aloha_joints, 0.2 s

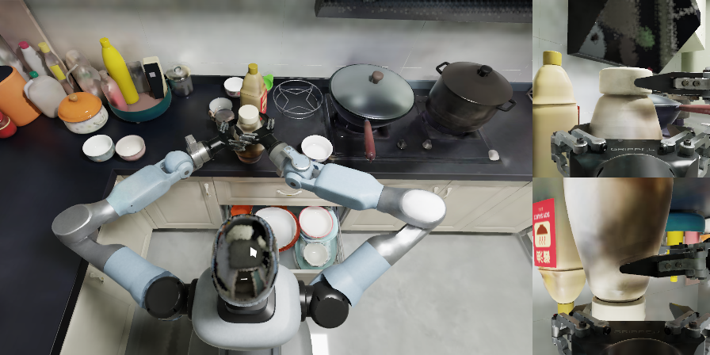R joints -109 -44 90 116 -67 -12 -23, 594 33 234, 79 61 1, -61 79 0, 103. L joints 142 31 -114 -103 -94 -8 12, 602 16 181, 55 -83 10, -83 -55 1, 103. Camera -157 -27 980, 55 -2 -83, 1 -100 3
[2.484, 0.549, -1.998, -1.796, -1.636, -0.135, 0.216, 1.00, -1.906, -0.776, 1.576, 2.029, -1.174, -0.211, -0.400, 1.00]

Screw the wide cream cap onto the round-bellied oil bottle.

[2.453, 0.591, -2.009, -1.655, -1.659, -0.062, 0.434, 1.00, -1.889, -0.727, 1.576, 1.935, -1.151, -0.091, -0.160, 1.00]
